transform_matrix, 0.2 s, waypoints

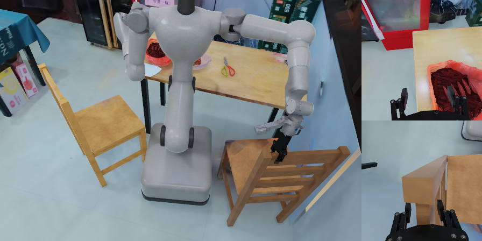R -474 -456 129, -27 14 -95, 95 18 -25, 46. L 457 333 173, 77 -21 -60, -24 -97 3, 71. Camera -1170 -72 1073, 67 4 -74, 10 -99 3
right matrix: -0.131 0.953 -0.272 -0.474 0.974 0.175 0.145 -0.456 0.186 -0.246 -0.951 0.129; gripper: 0.046
left matrix: 0.591 -0.243 0.769 0.457 -0.126 -0.970 -0.209 0.333 0.796 0.026 -0.604 0.173; gripper: 0.071

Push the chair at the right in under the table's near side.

right matrix: -0.131 0.954 -0.270 -0.473 0.974 0.175 0.146 -0.457 0.187 -0.244 -0.952 0.123; gripper: 0.045
